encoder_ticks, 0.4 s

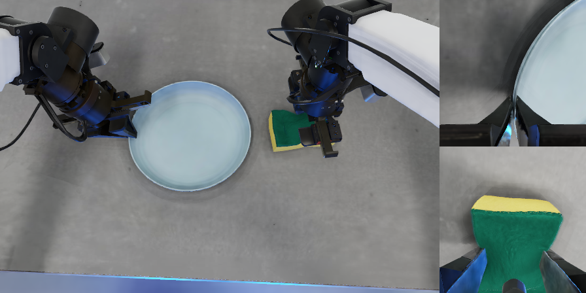R joints 27 122 92 -59 0 105, 368 -122 22, -1 0 -100, -98 -19 1, 46. L joints -12 109 69 -43 22 -17, 337 160 25, 0 -40 -92, 6 -91 40, 3. Camera 69 -2 606, 40 3 -92, 7 -100 0
2359,3431,3098,1376,2053,3248,46,1906,3286,2831,1560,2301,1859,3

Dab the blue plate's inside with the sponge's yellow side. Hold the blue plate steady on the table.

2385,3421,3182,1286,2052,3274,1,1906,3285,2830,1561,2301,1858,0
